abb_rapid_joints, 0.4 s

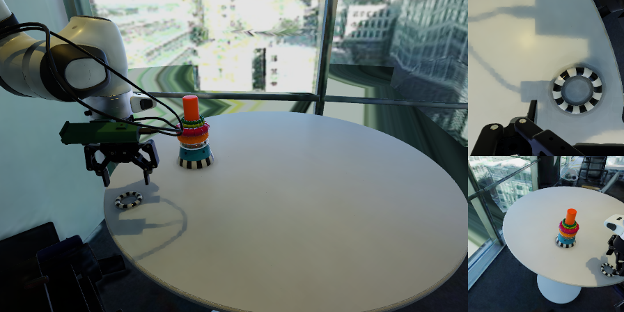R joints 16 3 7 -158 0 159 -30, 352 155 46, -3 -1 -100, -82 57 2, 88. Camera 203 -435 410, 54 70 -47, 78 -62 -2
MoveAbsJ [16.4,2.6,7.5,-157.7,0.1,159.1,-29.8], vmax, fine, tool0;
g_MoveTo 87.7;

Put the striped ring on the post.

MoveAbsJ [17.4,8.4,6.4,-159.1,-2.6,167.7,-27.0], vmax, fine, tool0;
g_MoveTo 87.6;
